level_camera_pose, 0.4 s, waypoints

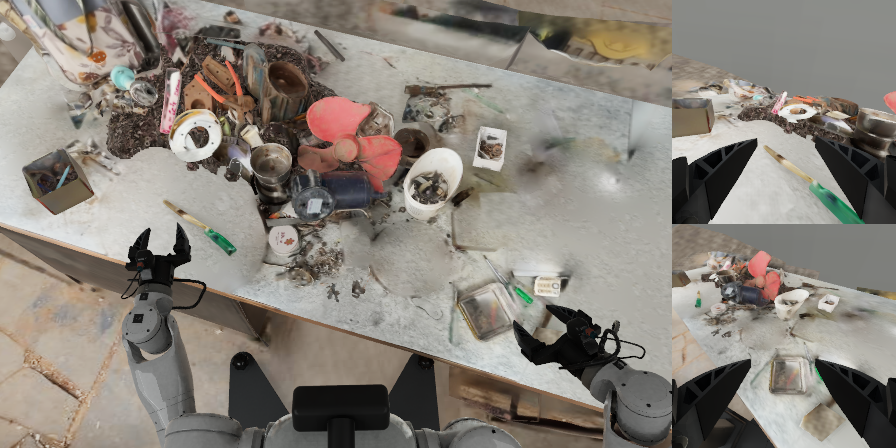R 413 985 253, -35 58 74, 91 2 41, 80. L -408 1072 496, -9 17 98, 98 -13 12, 80. Camera 1219, 0 90 43, 100 -1 0
R603746313465558574591502541080 L398768374491517598598487512080

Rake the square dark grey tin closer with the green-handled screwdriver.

L408775391468527591587471540080
